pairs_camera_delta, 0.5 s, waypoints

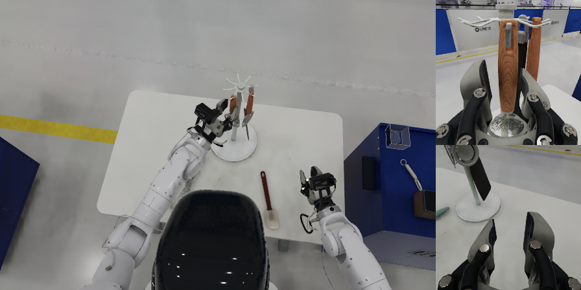R 303 91 1094, -28 -79 55, 96 -26 12, 35. L 46 -132 1089, 64 -76 9, 75 60 -28, 35. Camera 1292, 0 -41 -91

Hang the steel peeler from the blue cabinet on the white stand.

R: position x=+41 y=-1 z=+1 rotation rx=-5.9 ry=+4.8 rz=-0.2 grip=+1 | L: position x=-25 y=+27 z=-12 rotation rx=+0.0 ry=+0.0 rz=+0.0 grip=+1
